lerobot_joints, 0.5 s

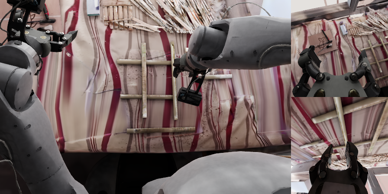R joints 19 -94 -59 -81 -71 -37 -6, 382 -48 53, -1 -1 -100, 26 96 -1, 40. L joints 84 -85 -117 -117 62 -34 -70, 451 348 217, 77 -21 -60, -25 -97 1, 121. Camera 152 204 852, 18 -15 -97, -2 -99 15
{"right_j1.pos": 19.4, "right_j2.pos": -94.3, "right_j3.pos": -59.5, "right_j4.pos": -81.5, "right_j5.pos": -71.2, "right_j6.pos": -36.6, "right_j7.pos": -6.3, "right_grip.pos": 33, "left_j1.pos": 83.9, "left_j2.pos": -85.4, "left_j3.pos": -117.0, "left_j4.pos": -116.8, "left_j5.pos": 62.0, "left_j6.pos": -33.5, "left_j7.pos": -69.7, "left_grip.pos": 100}

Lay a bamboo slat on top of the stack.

{"right_j1.pos": 19.7, "right_j2.pos": -85.9, "right_j3.pos": -61.2, "right_j4.pos": -75.1, "right_j5.pos": -31.8, "right_j6.pos": -38.0, "right_j7.pos": 13.8, "right_grip.pos": 34, "left_j1.pos": 83.9, "left_j2.pos": -85.4, "left_j3.pos": -117.0, "left_j4.pos": -116.8, "left_j5.pos": 62.0, "left_j6.pos": -33.5, "left_j7.pos": -69.7, "left_grip.pos": 100}
